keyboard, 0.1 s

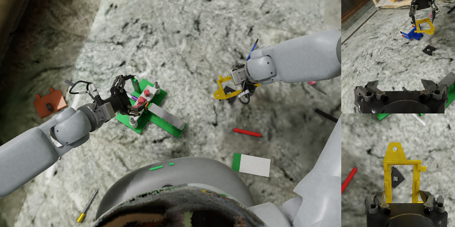R 247 1059 376, -4 98 17, -37 -17 91, 76. L -97 953 318, 53 63 57, 38 42 -82, 93. Camera 1261, 0 97 24, 100 0 0

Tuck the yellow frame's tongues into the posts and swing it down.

R> a8 r4 w1 x41 L> d9 r2 w2 q1 l1
